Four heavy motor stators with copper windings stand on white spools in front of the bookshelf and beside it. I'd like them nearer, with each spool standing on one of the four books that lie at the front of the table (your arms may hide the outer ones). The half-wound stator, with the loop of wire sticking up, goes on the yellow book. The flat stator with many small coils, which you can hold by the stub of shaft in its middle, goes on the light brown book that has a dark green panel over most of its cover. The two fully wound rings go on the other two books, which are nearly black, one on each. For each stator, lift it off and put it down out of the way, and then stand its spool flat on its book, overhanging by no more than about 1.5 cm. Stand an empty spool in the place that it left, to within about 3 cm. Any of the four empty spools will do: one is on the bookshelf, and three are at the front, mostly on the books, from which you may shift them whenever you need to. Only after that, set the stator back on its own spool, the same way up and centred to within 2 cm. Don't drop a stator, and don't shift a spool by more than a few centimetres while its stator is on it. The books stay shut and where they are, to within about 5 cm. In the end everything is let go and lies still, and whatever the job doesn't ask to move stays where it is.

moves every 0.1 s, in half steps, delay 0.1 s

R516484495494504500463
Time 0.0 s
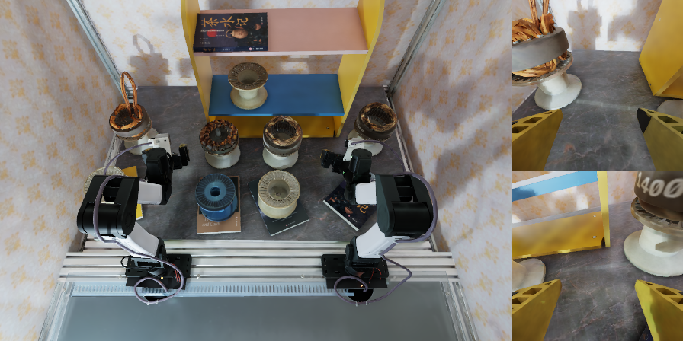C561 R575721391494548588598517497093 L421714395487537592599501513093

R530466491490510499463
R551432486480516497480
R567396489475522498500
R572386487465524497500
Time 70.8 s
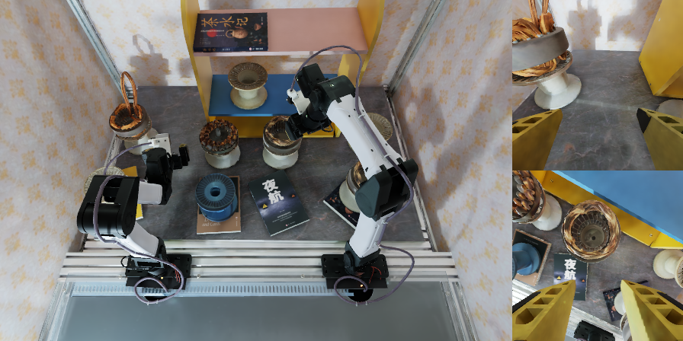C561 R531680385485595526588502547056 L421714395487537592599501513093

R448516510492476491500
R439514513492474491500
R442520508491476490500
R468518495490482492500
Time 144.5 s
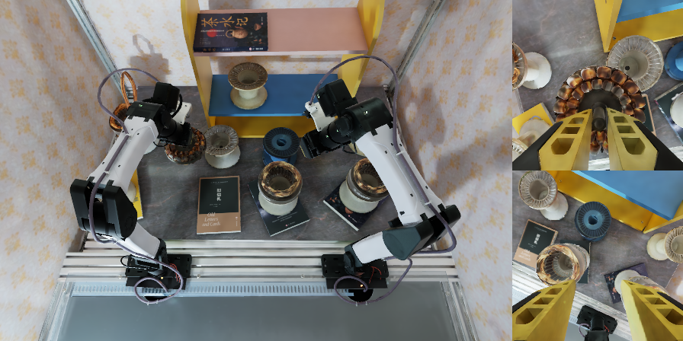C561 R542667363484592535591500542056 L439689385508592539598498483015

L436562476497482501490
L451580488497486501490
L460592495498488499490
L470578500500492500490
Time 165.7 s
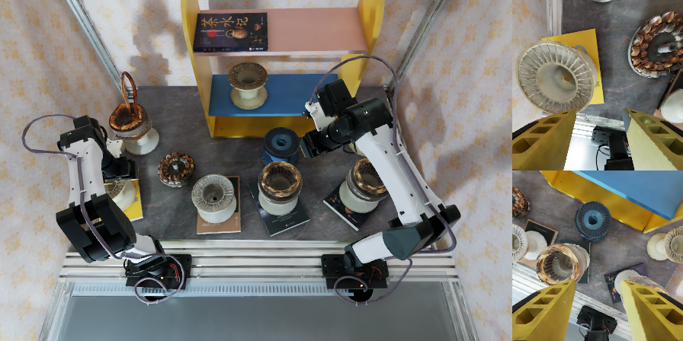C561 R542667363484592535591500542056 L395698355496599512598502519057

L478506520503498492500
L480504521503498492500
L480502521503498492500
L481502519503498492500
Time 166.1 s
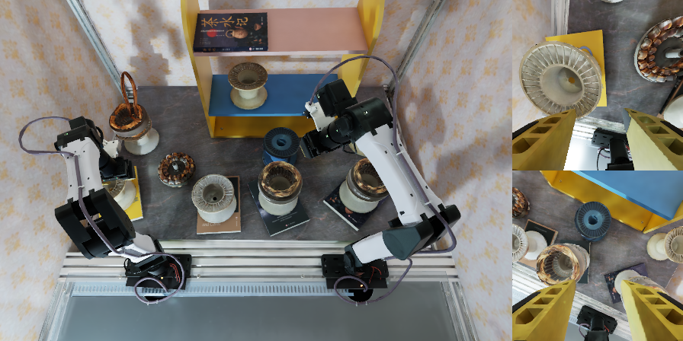C561 R542667363484592535591500542056 L392700356496599511597502522057

L481504519503498492500
L486500516503500492500
L490498516504502493500
L495496515504502493500
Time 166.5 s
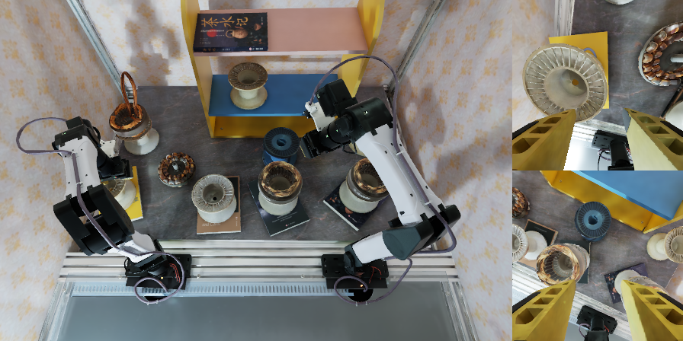C561 R542667363484592535591500542056 L390700356496599511597502524057

L495496513503502492500
L496496511503502492500
L496496511503502492500
L499498508502504494500
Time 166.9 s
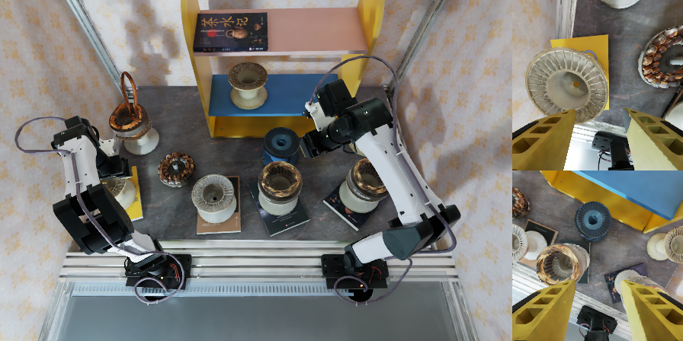C561 R542667363484592535591500542056 L389700357496599513597501525057

L503500503499504496500
L504500499
hold
hold
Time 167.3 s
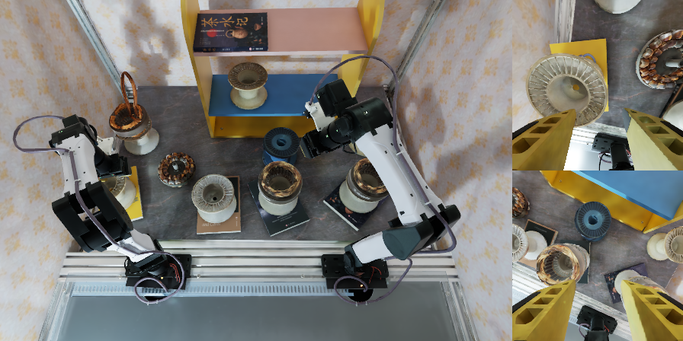C561 R542667363484592535591500542056 L389700359498599514597499523057

hold
L501502496
L496520501
L492538506498496499500
L490556509
L492570510
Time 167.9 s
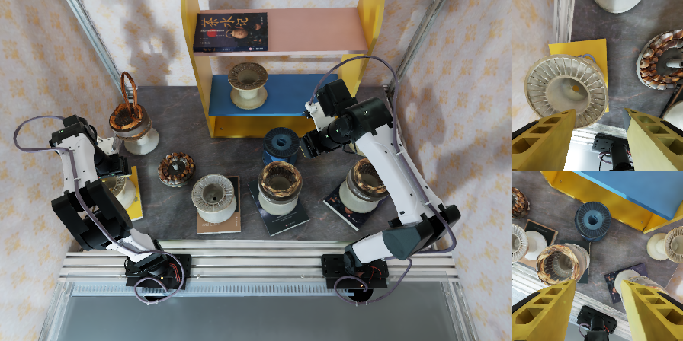C561 R542667363484592535591500542056 L388702359499599513597498523057

L495576509
L494574511
L494552511
L495532509
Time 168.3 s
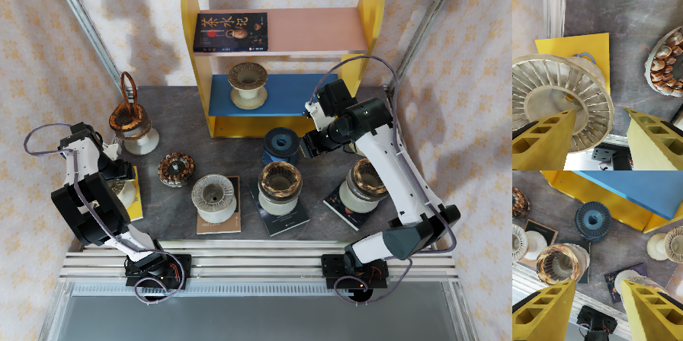C561 R542667363484592535591500542056 L388712360500599511597498523057

L496518507
L499516502
L501516496
L504514495500498500460
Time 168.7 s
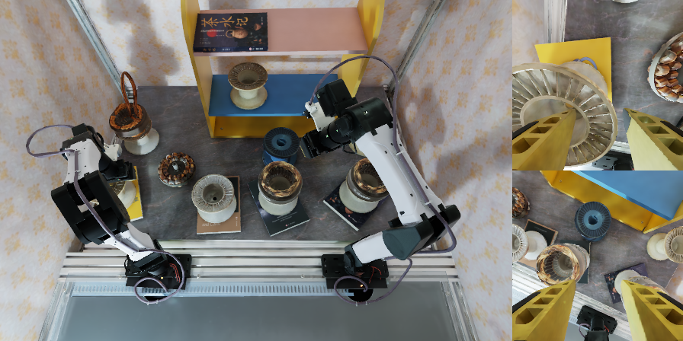C561 R542667363484592535591500542056 L387713361499599513597498523057

L501508496500498500460
L500502500500498500461
L503502499500500500464
L503502499500500500464
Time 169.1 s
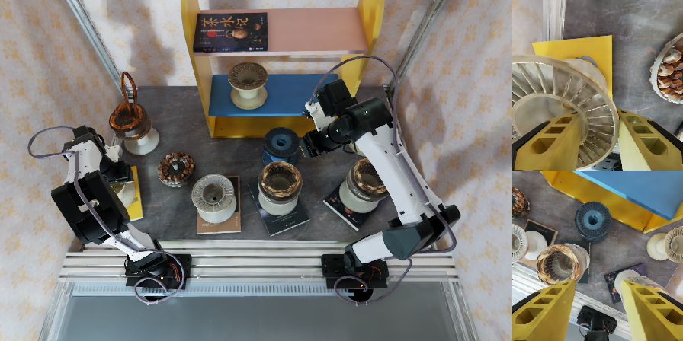C561 R542667363484592535591500542056 L387714361498599513597499524037

L503502497500500500464
L503480497
L503458497
L503442497
L501426498
L500436500
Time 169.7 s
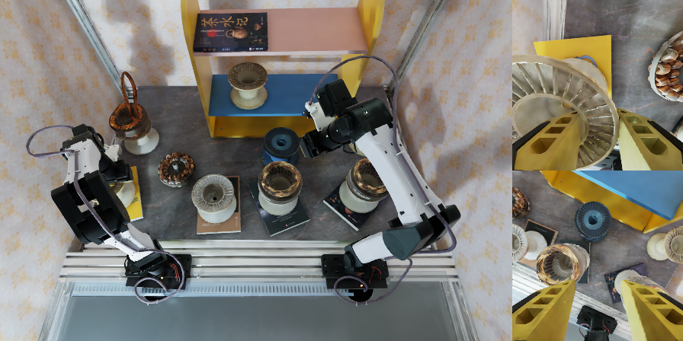C561 R542667363484592535591500542056 L387711361499599513597498524037

L503452497
L505466491
L504468493
L501468498
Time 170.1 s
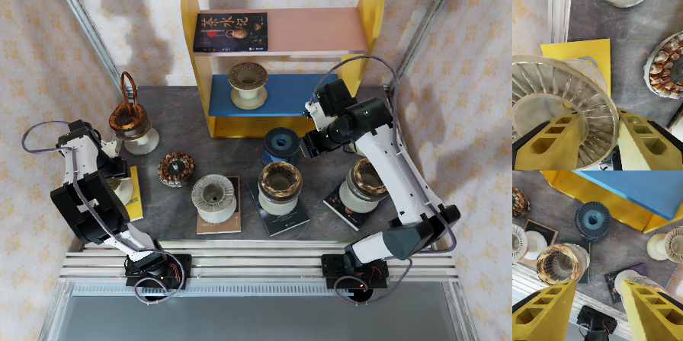C561 R542667363484592535591500542056 L387709361499599511597498524037

L500468500
L499472502
L500478500
L501486498
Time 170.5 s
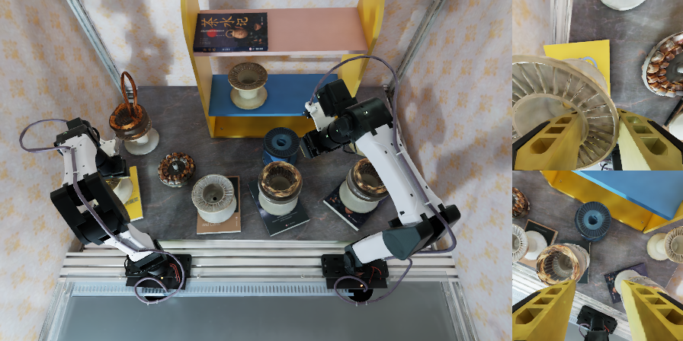C561 R542667363484592535591500542056 L387706361499599512597498524037

L500492500
L500498500
hold
hold
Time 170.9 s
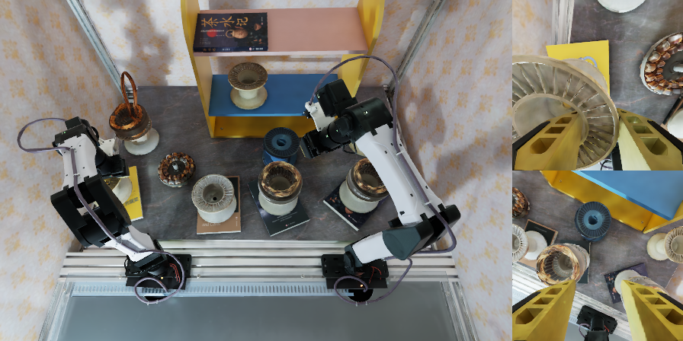C561 R542667363484592535591500542056 L387705360498599513597499524037

L517492506500506500490
L535482510500512500490
L559472518500522500490
L579466523500528500490
L576470519500526500490
L576476519498526499490
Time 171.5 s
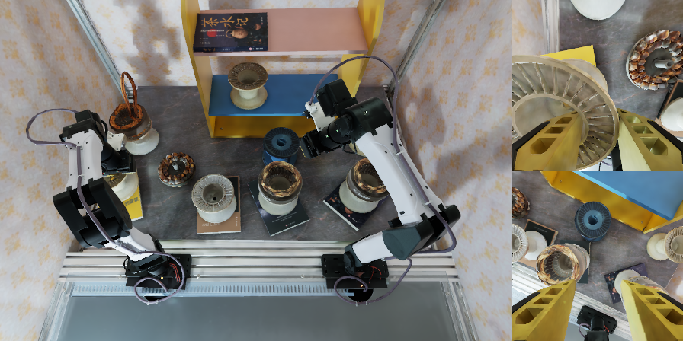C561 R542667363484592535591500542056 L397699364500599514599499510037

L578480520496526499490
L584480526496528499490
L563488519496522499490
L562496521494520500490
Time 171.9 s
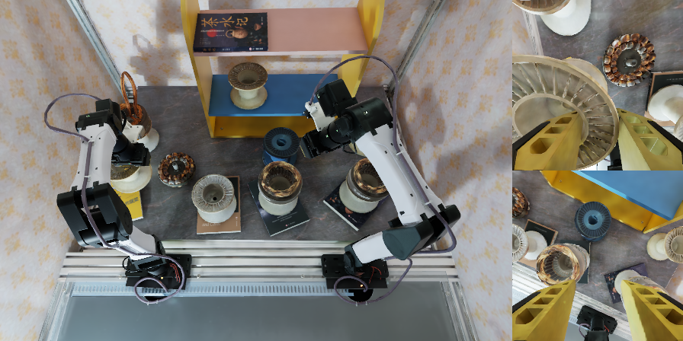C561 R542667363484592535591500542056 L409694368502599516600499494037

L566504523492520499490
L582504532492526499490
L563510526491520501490
L561514525491518501490
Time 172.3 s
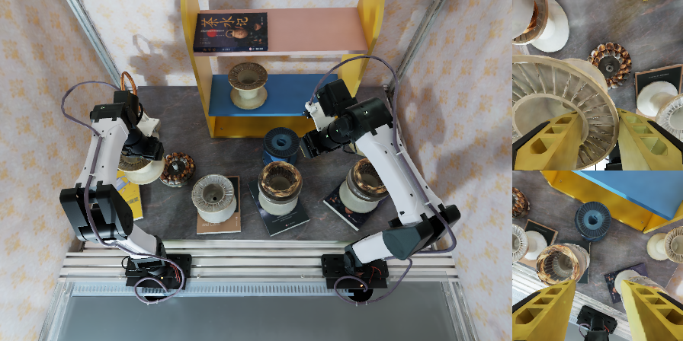C561 R542667363484592535591500542056 L420691373504598517598499481037

L566516524491518501490
L581514530490522503490
L565516526490518503490
L564518522490516503490
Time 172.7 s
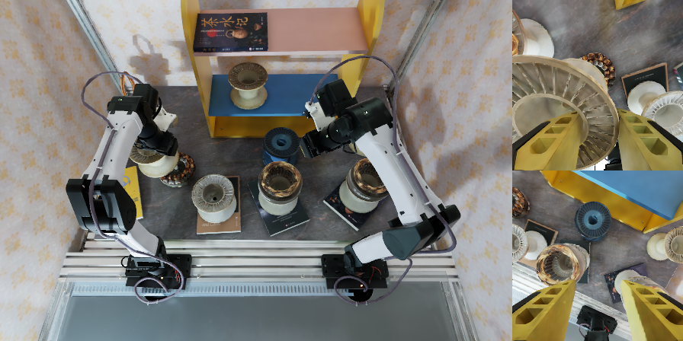C561 R542667363484592535591500542056 L432690376507598516595498469037

L568520517490516503490
L583520518492520504490
L567522514492518504490
L566526512492516506490
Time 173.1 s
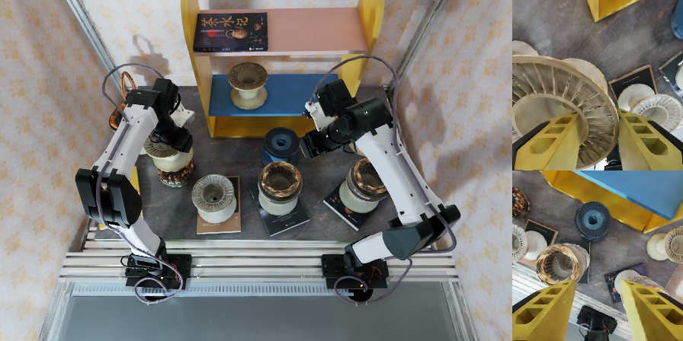C561 R542667363484592535591500542056 L443689379509598515591498459037

L570528511492516506490
L585528512492520506490
L569528509494516506490
L566534510494514506490
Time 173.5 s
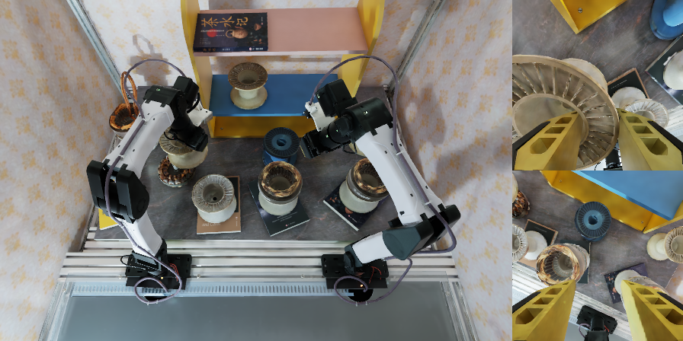C561 R542667363484592535591500542056 L455689380511599513586498449037

L569540509494514506490
L582544513494518506490
L586556521494516506490
L580566531496512507490
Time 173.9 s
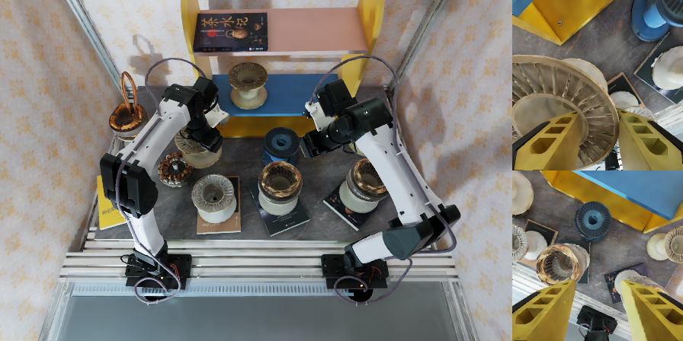C561 R542667363484592535591500542056 L467692380512599511581497441037

L555560529496506507490
L545568541498502506490
L538570549
L538572555
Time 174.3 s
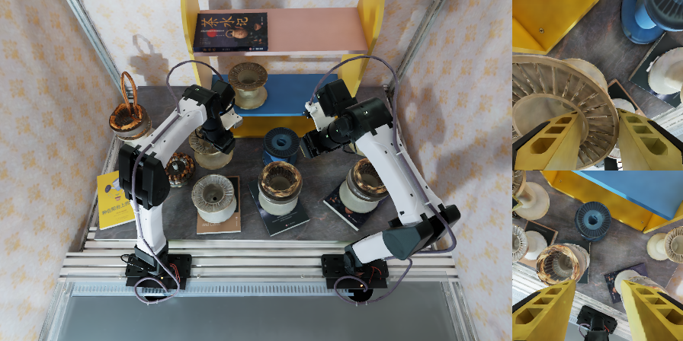C561 R542667363484592535591500542056 L473698383510599507579496439037

L533576547
L525572538
L521564530
L517562525
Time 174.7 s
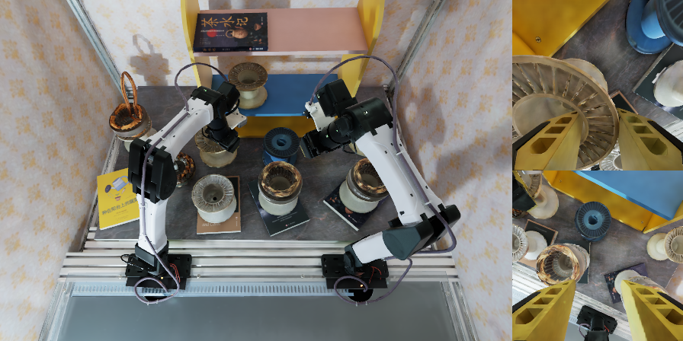C561 R542667363484592535591500542056 L476704389511599509579496439037

L513568517
L509570510497500508490
L507574504496500507490
L506574502496500507490
